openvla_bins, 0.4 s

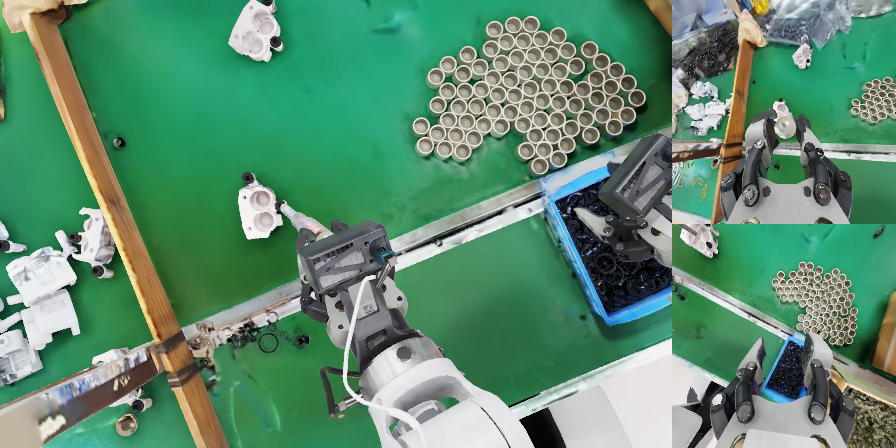R 285 -33 599, -48 -38 79, 64 -77 1, 52. L -15 17 567, -45 -70 56, 89 -39 23, 25. Camera 820, -1 -4 -100

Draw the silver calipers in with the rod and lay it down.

128 128 128 128 128 128 110 118 89 124 135 135 139 0
